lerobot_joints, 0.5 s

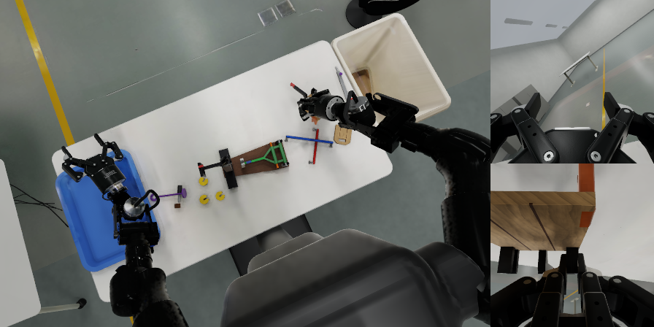R joints 42 -31 13 59 80 -22 2, 468 -246 89, 53 23 -82, -40 91 0, 13. L joints -31 9 -54 -22 -11 -32 -37, 539 455 228, 94 30 13, 32 -72 -62, 88. Camera 235 51 926, 11 -4 -99, -33 -94 0
{"right_j1.pos": 41.8, "right_j2.pos": -30.7, "right_j3.pos": 12.9, "right_j4.pos": 58.9, "right_j5.pos": 80.0, "right_j6.pos": -21.5, "right_j7.pos": 1.7, "right_grip.pos": 15, "left_j1.pos": -30.7, "left_j2.pos": 9.5, "left_j3.pos": -54.0, "left_j4.pos": -22.0, "left_j5.pos": -10.7, "left_j6.pos": -32.1, "left_j7.pos": -36.6, "left_grip.pos": 100}

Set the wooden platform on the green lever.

{"right_j1.pos": 40.5, "right_j2.pos": -34.3, "right_j3.pos": 8.3, "right_j4.pos": 68.7, "right_j5.pos": 70.8, "right_j6.pos": -13.6, "right_j7.pos": -6.4, "right_grip.pos": 0, "left_j1.pos": -30.7, "left_j2.pos": 9.5, "left_j3.pos": -54.0, "left_j4.pos": -22.0, "left_j5.pos": -10.7, "left_j6.pos": -32.1, "left_j7.pos": -36.6, "left_grip.pos": 100}
